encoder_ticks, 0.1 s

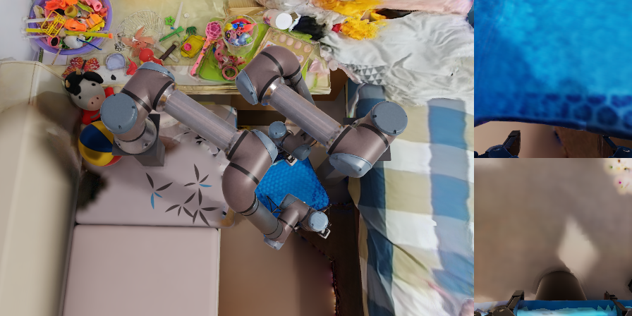R joints 139 7 120 -202 -82 -151, 13 -148 204, -28 -10 -96, 34 -94 0, 88. L joints -32 5 53 -144 -88 30, -262 -261 211, 7 3 -100, 47 -89 1, 87. Camera -435 43 2004, 26 1 -97, 2 -100 0
3630,2128,3410,-250,1113,329,88,1678,2105,2648,410,1052,2393,87

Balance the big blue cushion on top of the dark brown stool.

3630,2133,3408,-246,1117,330,88,1682,2114,2645,414,1055,2393,87
